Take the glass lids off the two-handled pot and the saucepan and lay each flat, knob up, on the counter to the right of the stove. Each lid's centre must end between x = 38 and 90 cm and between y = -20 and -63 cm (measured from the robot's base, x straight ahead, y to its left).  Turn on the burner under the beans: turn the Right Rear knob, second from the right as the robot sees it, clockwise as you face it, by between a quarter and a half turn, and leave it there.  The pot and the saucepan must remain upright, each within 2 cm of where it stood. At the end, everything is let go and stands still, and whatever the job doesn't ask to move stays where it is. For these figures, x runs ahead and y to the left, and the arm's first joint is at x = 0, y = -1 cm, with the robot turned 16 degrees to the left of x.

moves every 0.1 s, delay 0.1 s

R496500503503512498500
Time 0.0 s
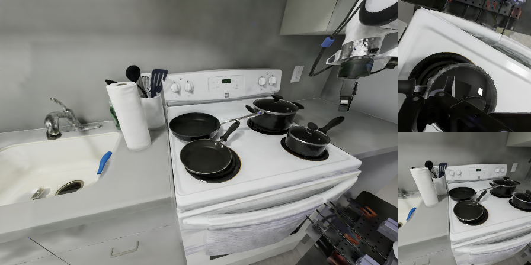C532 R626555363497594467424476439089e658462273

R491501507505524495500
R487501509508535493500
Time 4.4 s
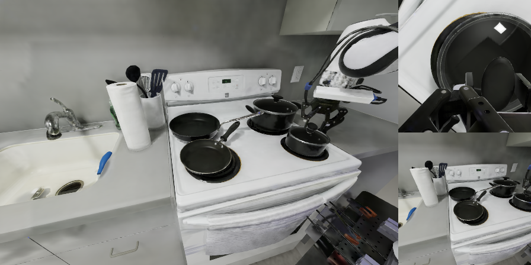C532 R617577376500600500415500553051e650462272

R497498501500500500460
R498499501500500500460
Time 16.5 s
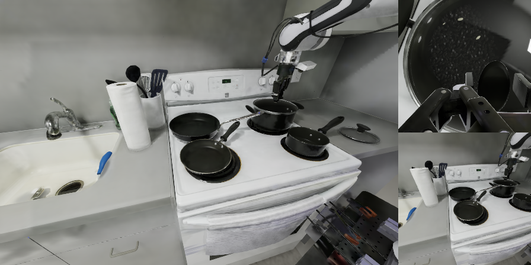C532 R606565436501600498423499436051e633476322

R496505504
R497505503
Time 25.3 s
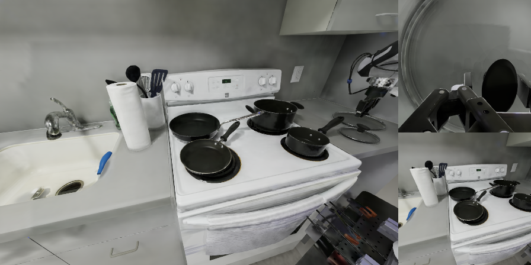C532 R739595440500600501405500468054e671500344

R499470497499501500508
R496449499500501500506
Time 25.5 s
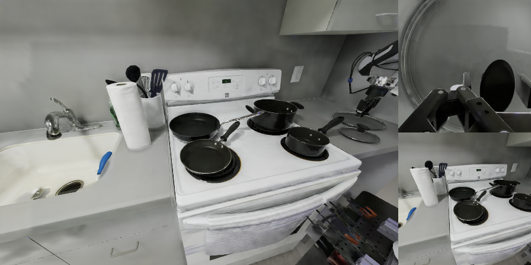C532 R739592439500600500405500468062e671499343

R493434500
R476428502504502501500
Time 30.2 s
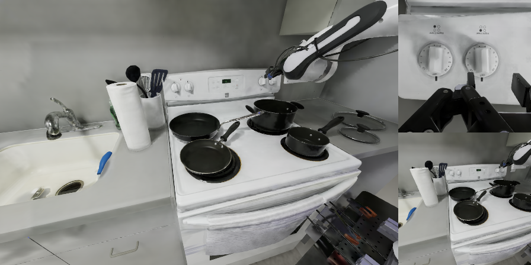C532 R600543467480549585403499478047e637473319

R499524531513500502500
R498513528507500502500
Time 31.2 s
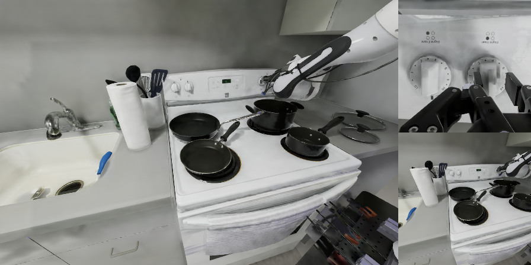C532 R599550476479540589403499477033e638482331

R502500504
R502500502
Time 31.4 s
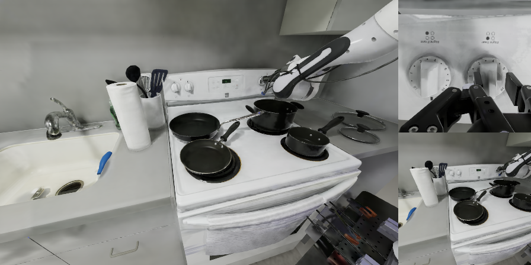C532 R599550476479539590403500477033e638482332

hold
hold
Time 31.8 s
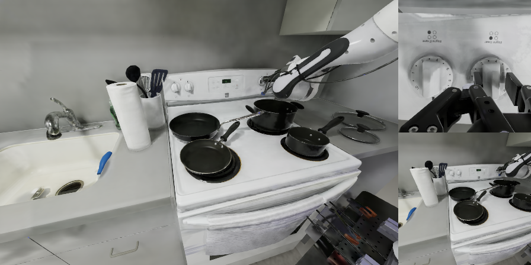C532 R599550477479539590403500477032e638483332

R500500499499500500469
R501500499499500500478
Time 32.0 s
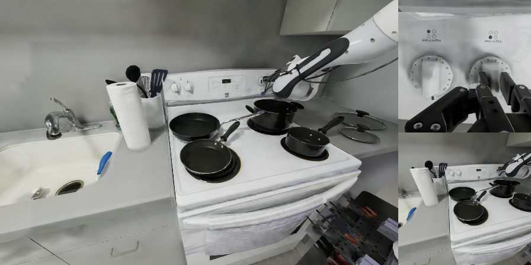C532 R599550477479538590403500477019e638483332

R500500499499500500481
R500500499499500500481
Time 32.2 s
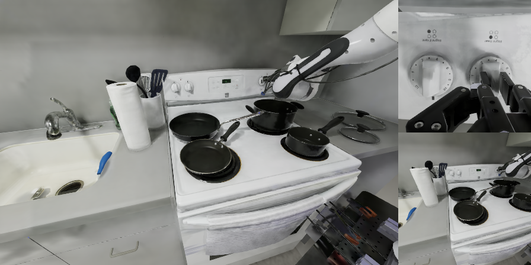C532 R599550477479538590403500477019e638483332

R500500499499500500481
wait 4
R500500499497505510490
R500500499494509520490
R500500499490517538490
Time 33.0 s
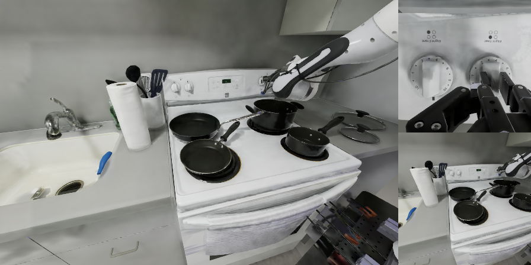C532 R599550477480539590402494480019e638483332

R500500499487523553490
R501500499485528564490
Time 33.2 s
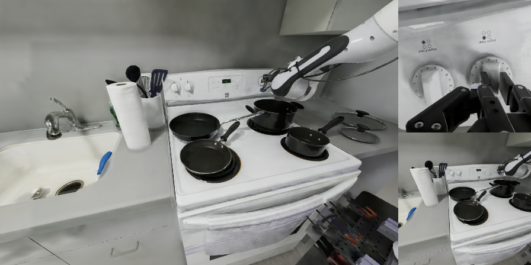C532 R599550477480539590405471491018e640483333

R501501499483530570490
R501501500483532574490
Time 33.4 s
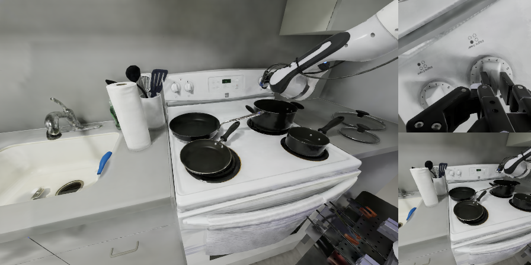C532 R599550477480539590414449503018e641483333

R501501500483533575490
R502502500483533575490
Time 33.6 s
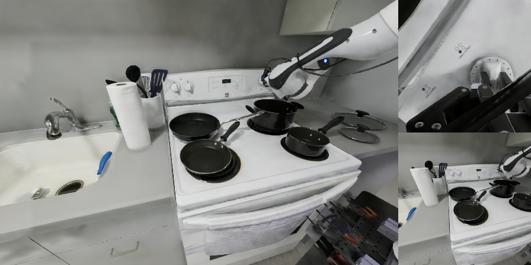C532 R599550477479540589440423520018e644484334

R502502500483533574490
R502503500484531568490e512507507
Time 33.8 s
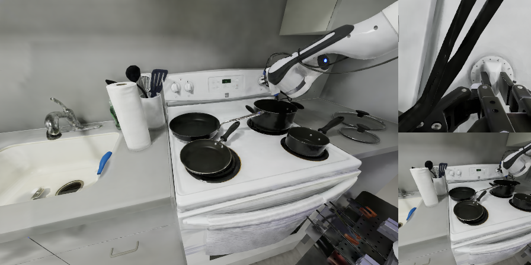C532 R599549477479539589476409534018e647485335

R502503500485528563490e510506506
R501503500490520543490
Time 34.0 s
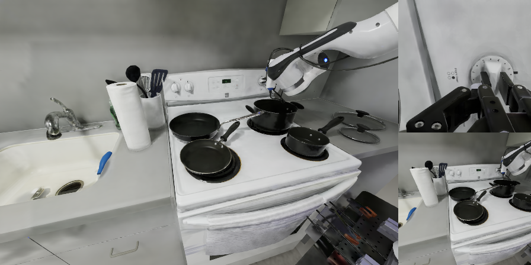C532 R599549477479539589521412543018e649486336

R501504500494512526490
R501504500497507514490
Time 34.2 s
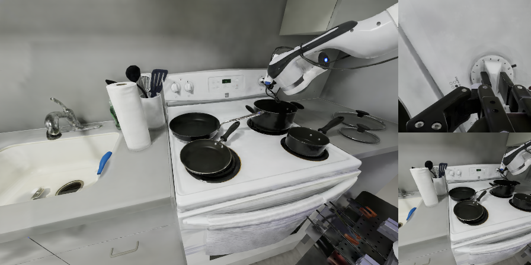C532 R599549477479539589537418545017e650486337

R501504500498505508490
R501504500499503506490
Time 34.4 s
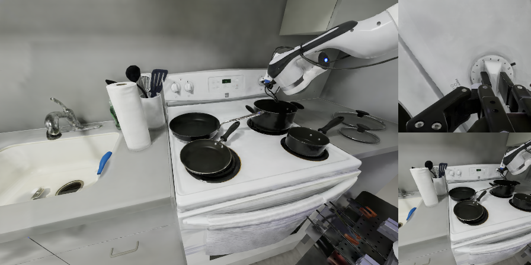C532 R599549477479539590540420544017e650486337

R501504500499503504490
R501504500499502503490
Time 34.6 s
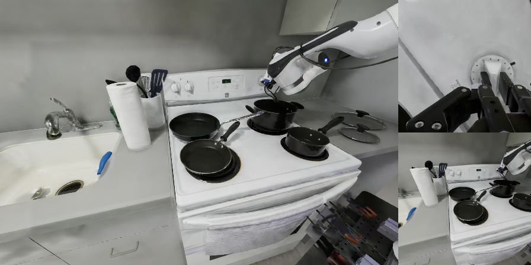C532 R599549477479539590543421544017e650486337

R501504500
R501504500
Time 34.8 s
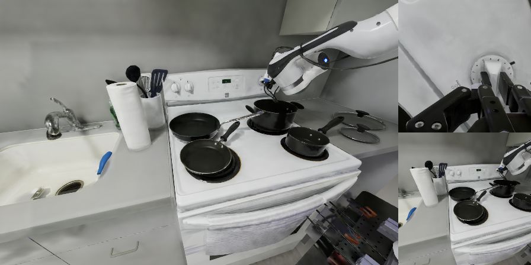C532 R599549477479539590544422544017e650486337

R501504500
R501504500
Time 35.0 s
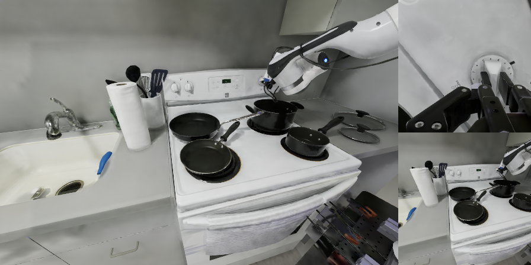C532 R599549477479539590545422544017e650486337

R501504500
R501504500
R501503498499500499530
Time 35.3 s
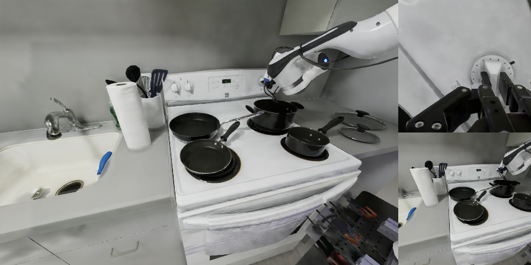C532 R599549477479539590545422544017e650486337

R502502497499500499530
R502502495499500499530
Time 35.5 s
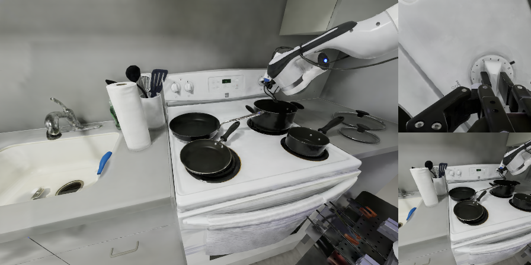C532 R600551477480539590545423544026e650487337

R499496493501499499522
R498486484501499499520
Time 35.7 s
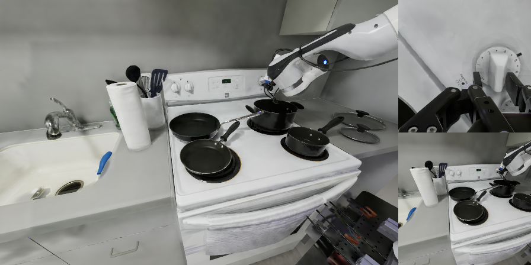C532 R601552477480540589546423545039e650487338

R499480476502498499511e499477476
R501471466501498499540
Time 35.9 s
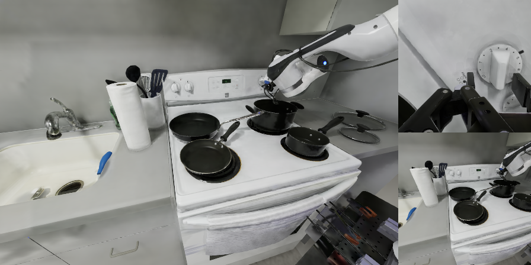C532 R601553476481540590546423544051e650487337

R504462456501497499535
R506458453501498498534
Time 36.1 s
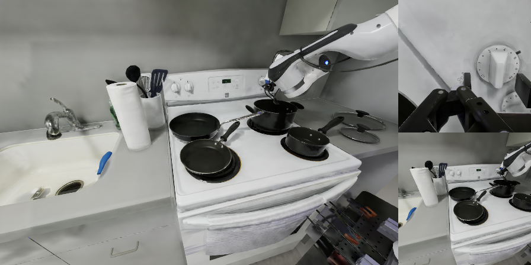C532 R601550473481539590547423543063e650484334

R506457452500497497526
R503469460500497497517
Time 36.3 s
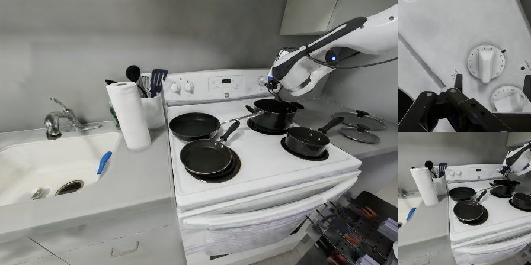C532 R603544469481538591548423542081e650479329

R499480469499496497508
R497491477498496497500
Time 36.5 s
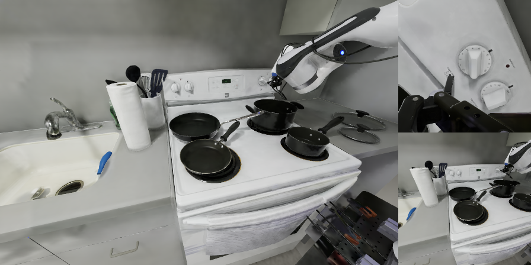C532 R604540465482537591548422541089e650476325

R495496483498496497500
R494496487498496498500
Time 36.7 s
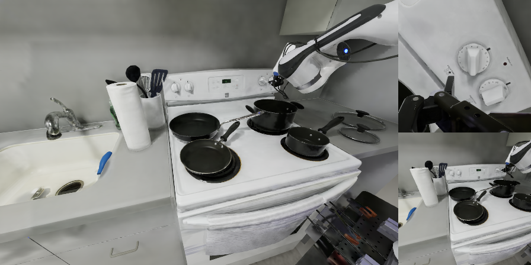C532 R604540464482538591547422541089e650475324

R494494488498496498500
R495492490499496498500
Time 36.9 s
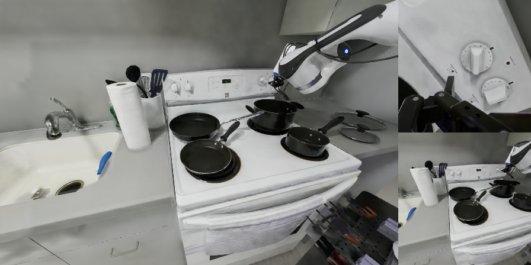C532 R604541463481539590546422543089e650474323

R497492492
R498495495
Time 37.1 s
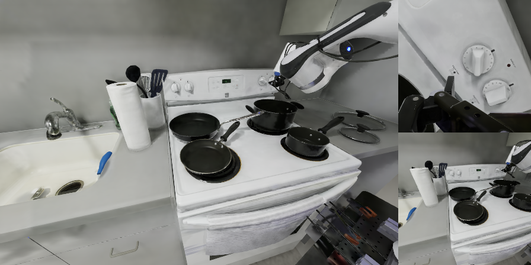C532 R603540462480539590545422544089e650474321

R499498497
hold
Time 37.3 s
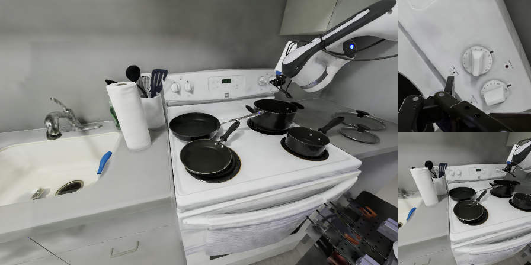C532 R603539461479539590544422544089e650473319

R500501502
R500501503
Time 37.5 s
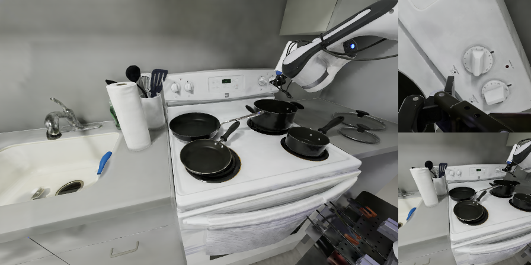C532 R603539460479540589544422545089e649472319

R500500503
R499500503
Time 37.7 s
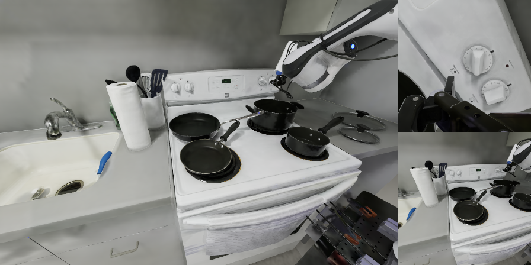C532 R603539460479540590544422545089e650472319

R499500503
R499500503
R499500503
R499500503
R499500503
R499500503
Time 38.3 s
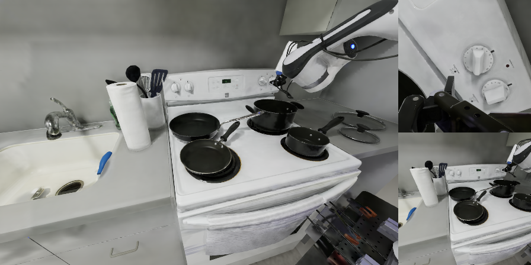C532 R603539460479540589544422545089e650472319

R499499503
R500499502
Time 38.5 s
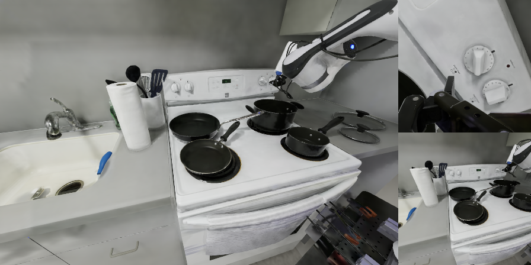C532 R603539461479540589544422545089e650473319

R500498502
hold
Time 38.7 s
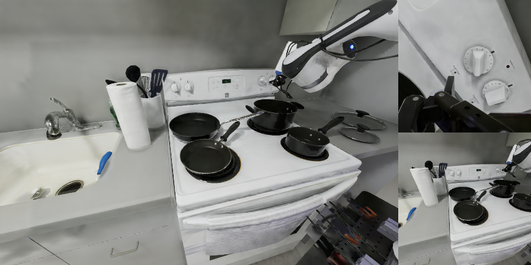C532 R603539461479539589544422545089e650473320

hold
hold
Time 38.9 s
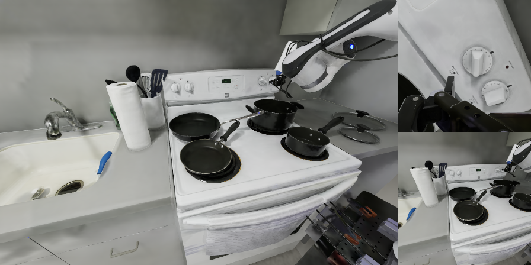C532 R603539461479539590544422544089e650473320

hold
hold
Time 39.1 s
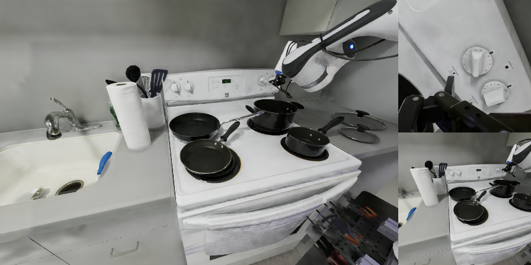C532 R603539461479539590544422544089e650473320

done
